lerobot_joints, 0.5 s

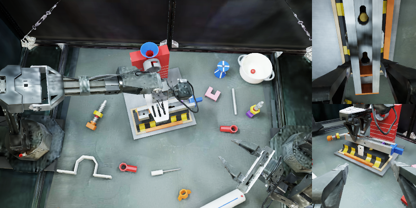R joints 54 0 65 -87 88 155, -22 -186 162, 60 80 -6, 80 -60 3, 60. L joints 16 21 -2 1 68 -3, 122 48 87, 1 -1 -100, -95 -30 -1, 40. Camera -180 24 943, 36 2 -93, 5 -100 0
{"right_j1.pos": 53.8, "right_j2.pos": 0.4, "right_j3.pos": 65.1, "right_j4.pos": -87.2, "right_j5.pos": 87.8, "right_j6.pos": 154.7, "right_grip.pos": 100, "left_j1.pos": 15.9, "left_j2.pos": 21.3, "left_j3.pos": -1.7, "left_j4.pos": 0.9, "left_j5.pos": 68.4, "left_j6.pos": -2.9, "left_grip.pos": 67}

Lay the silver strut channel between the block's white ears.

{"right_j1.pos": 53.8, "right_j2.pos": 0.4, "right_j3.pos": 65.1, "right_j4.pos": -87.2, "right_j5.pos": 87.8, "right_j6.pos": 154.7, "right_grip.pos": 100, "left_j1.pos": 15.8, "left_j2.pos": 21.9, "left_j3.pos": -2.0, "left_j4.pos": 0.9, "left_j5.pos": 68.6, "left_j6.pos": -2.5, "left_grip.pos": 0}
